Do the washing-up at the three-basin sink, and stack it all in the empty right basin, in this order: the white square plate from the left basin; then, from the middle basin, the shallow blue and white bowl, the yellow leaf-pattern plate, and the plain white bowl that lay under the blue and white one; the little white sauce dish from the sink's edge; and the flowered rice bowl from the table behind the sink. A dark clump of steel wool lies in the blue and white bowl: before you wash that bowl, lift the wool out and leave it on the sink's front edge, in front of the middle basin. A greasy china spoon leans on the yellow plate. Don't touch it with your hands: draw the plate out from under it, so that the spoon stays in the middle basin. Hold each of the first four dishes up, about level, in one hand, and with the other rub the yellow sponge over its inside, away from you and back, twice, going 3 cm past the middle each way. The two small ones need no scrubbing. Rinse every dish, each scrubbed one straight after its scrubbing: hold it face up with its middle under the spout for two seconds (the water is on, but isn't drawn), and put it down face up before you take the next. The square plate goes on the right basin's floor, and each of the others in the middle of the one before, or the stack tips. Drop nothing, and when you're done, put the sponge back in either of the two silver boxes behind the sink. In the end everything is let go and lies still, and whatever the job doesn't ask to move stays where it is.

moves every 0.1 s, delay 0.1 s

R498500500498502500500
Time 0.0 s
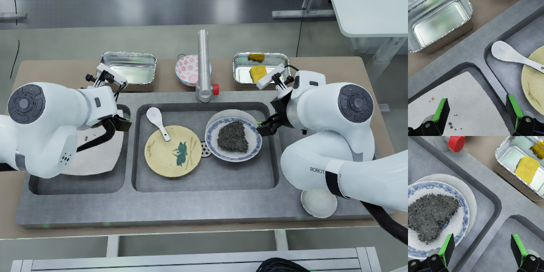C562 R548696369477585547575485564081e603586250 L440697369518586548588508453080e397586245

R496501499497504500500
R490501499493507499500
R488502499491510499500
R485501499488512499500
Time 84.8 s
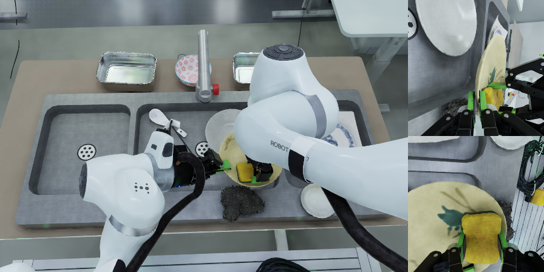C562 R534691325499597477513477404044e595586245 L517693330581549531546413518006e442612205

R515473510501499500490 L495503501
R523486518502500500490 L490503504
R527490523502500500490 L488503506500499500494
R525490522503500499490 L483503509
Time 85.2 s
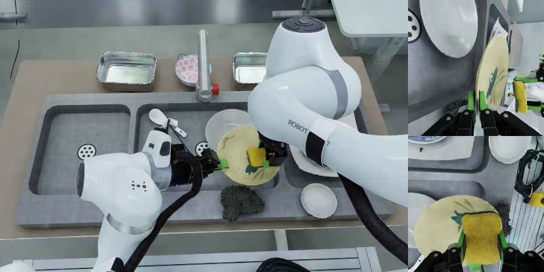C562 R540681331499598479513479403044e596587242 L515693331581549532546413518005e442612205

R525492521 L479504512499499499494
R528495522502500499490 L475505515499498499494
R528494523502500500490 L475505515
R527493523503499500490 L477504513500499500494
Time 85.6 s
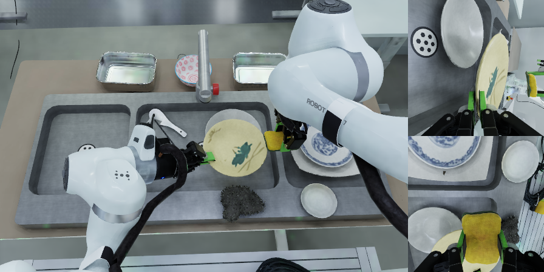C562 R551678340500598483512483402044e596586244 L506694337581548534544412520005e444610209

R527493523503499500490 L476504513499499500495
R528495523503500499490 L475505514499498500494
R527495524503500499490 L476505514
R526494523503500500490 L477504512500499500494
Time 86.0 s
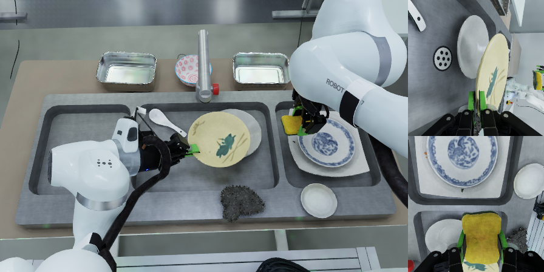C562 R562676350500599487512487402044e597586246 L496695343580548536544412521005e445609214

R527493523502500500490 L482503510
R528494524502500499490 L488503506500499500494
R527494524503500499490 L491503504
R526494524503500500490 L494503502
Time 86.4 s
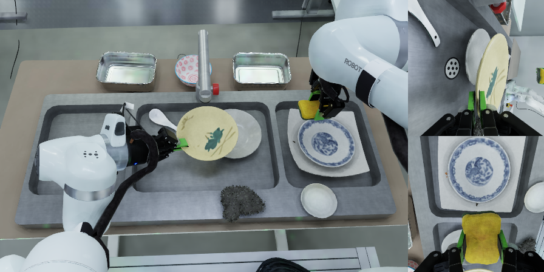C562 R573673360500600491512491401044e598586250 L489696347579548538543412522005e446607218

R528493522503500500490 L498502500
R528494523502500500490 L501501498e495495503
R527495524502500499490 L500501498e495495502
R524495522502500499490 L500501498
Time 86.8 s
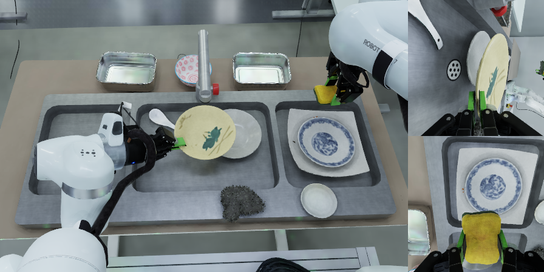C562 R584671370500600495511495401044e599586255 L488696347579548538543412522005e446607219

R520495518502499499490 L500502498
R517495514502499500490 L500502498
R510497508 L500502499
R508499507 L500502499
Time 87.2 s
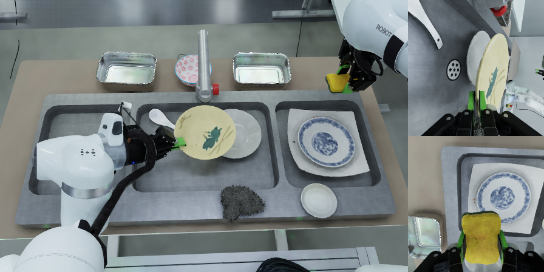C562 R591669377500600498511498401044e600586259 L488696347579548538543412522005e445606219

R507499507501500500490 L500502499
R510498508 L500502499
R509498506 L500502499
R506498505
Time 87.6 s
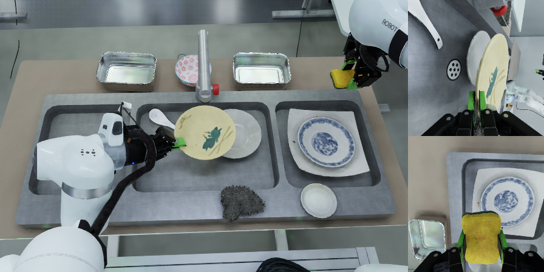C562 R594668379499600499511499401044e601586261 L488696347579548538543412522005e445606219

R505498506
R507499505501500499490
R507499505
R504499502
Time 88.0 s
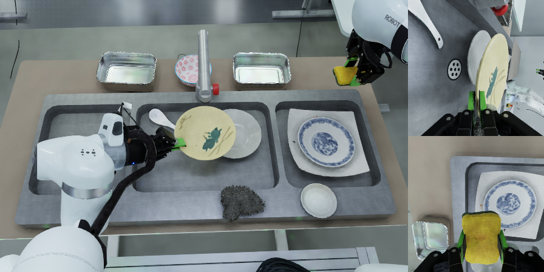C562 R596668381500600500511500401044e601586262 L488697347579548538543412522005e445606220

R502500500 Le496496502
Le496496502
hold
hold
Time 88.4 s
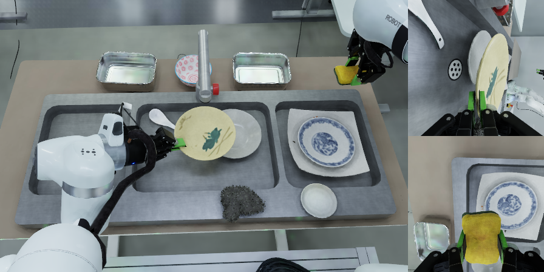C562 R597668382500600501511501401044e601586262 L488697347579548538543412522005e444605220

hold
hold
hold
hold
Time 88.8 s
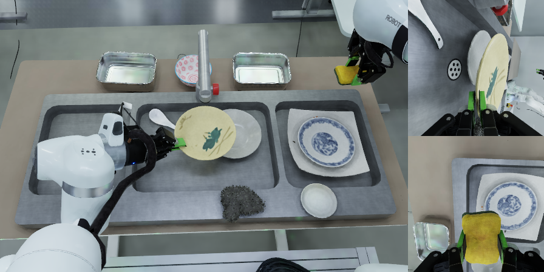C562 R597668382500600501511501401044e601586262 L488697347579548538543412522005e444605220

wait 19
L505500498
L509500495
L521500491499500501495
L528501488
L534500487500500502494
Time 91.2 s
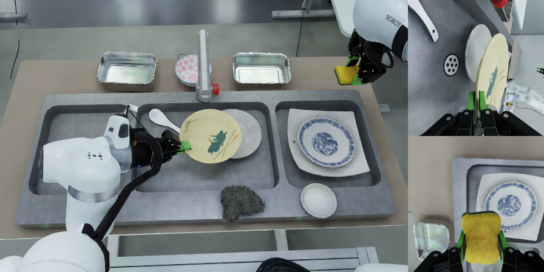C562 R597668382500600500511500401044e601586262 L494697344579549536544413522005e444606218

L532501487500500502495
L532500487499500502495
L533500487499500502495
L533500487
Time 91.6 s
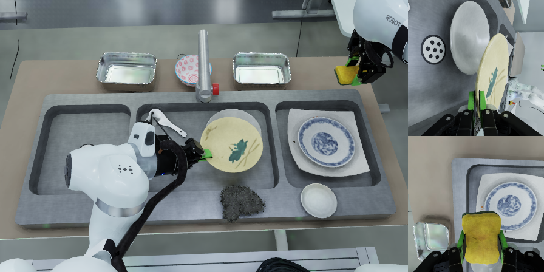C562 R597668382500600500511500401044e601586262 L507697338578552535546414523005e444608212

L534501487499500501495
L534501491499501502494
L534501495
L535500501499500502494
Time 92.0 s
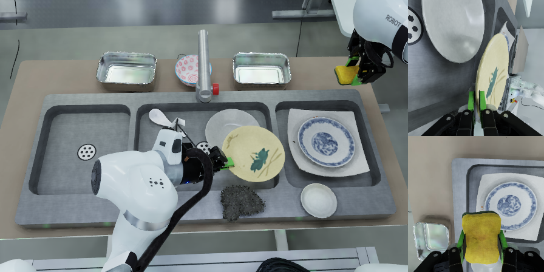C562 R597668382500600500511500401044e601586262 L521697333578554533548416523005e445610210

L536502503
L537501504499500502495
L536502504
L536501504499501502495
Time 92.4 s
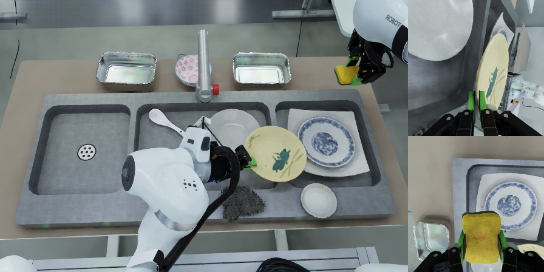C562 R597668382500600500511500401044e601586262 L536697334577556531550417524005e451614214

L537501504500501502495
L536501508499500502495
L534502512499500502495
L532503517
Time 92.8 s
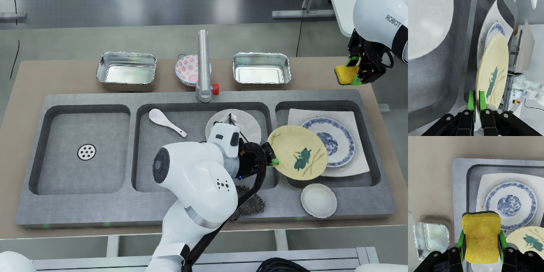C562 R597668382500600500511500401044e601586262 L550697336576558530553419524005e457618218

L531501522499500502495
L531502523
L532502522499501502495
L532503520
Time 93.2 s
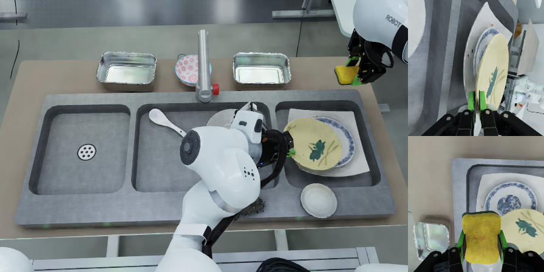C562 R597668382500600500511500401044e601586262 L562699344574561528555420525005e465625226

L529504519499501501495
L519502512
L515505507
L514506504500500501495
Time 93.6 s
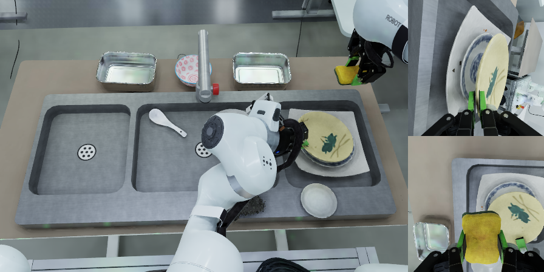C562 R597668382500600500511500401044e601586262 L571701350574562526557422525005e471632234

L516508505
L511505506
L506503504
L504504501
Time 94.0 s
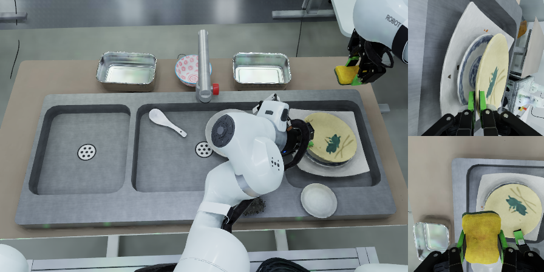C562 R597668382500600500511500401044e601586262 L576704352573563526558423525005e473636236

L504506501
L504505502
L503503502
L503503502
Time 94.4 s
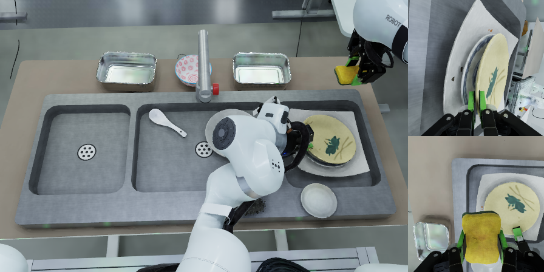C562 R597668382500600500511500401044e601586262 L576707352573563526558423525005e474638237

L502503501
L502503501
L501501501499500504514
L501501501497500508509
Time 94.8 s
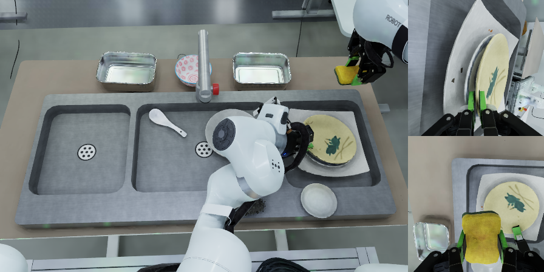C562 R597668382500600500511500401044e601586262 L577708352573563526558423525005e474639237

L500501501496500511509
L501498501496500510500
L501499500498500506500
L502499500
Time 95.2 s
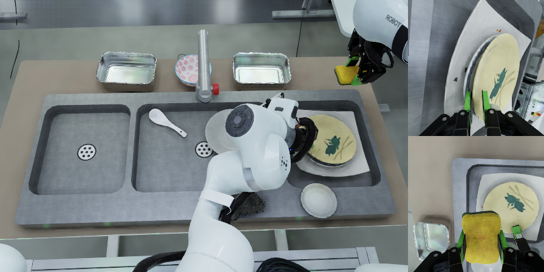C562 R597668382500600500511500401044e601586262 L576708352564574522568433529014e474639239

hold
hold
L502498500
L501498500
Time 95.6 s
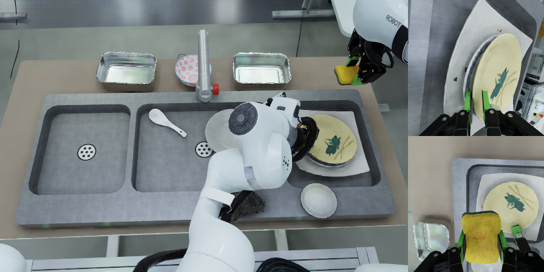C562 R597668382500600500511500401044e601586262 L576708352563575522569433529014e475639240

hold
hold
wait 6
L498500500
L496500499
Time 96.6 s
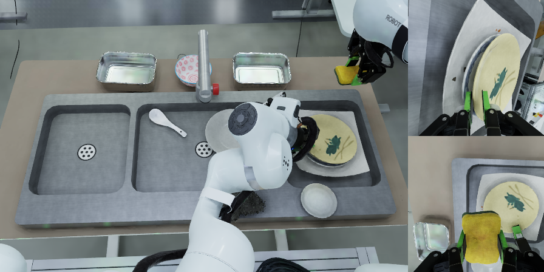C562 R597668382500600500511500401044e601586262 L576708352563574522568433529014e474639239

L491498497
L488497495
L483495492500499500500
L481494490500498500500
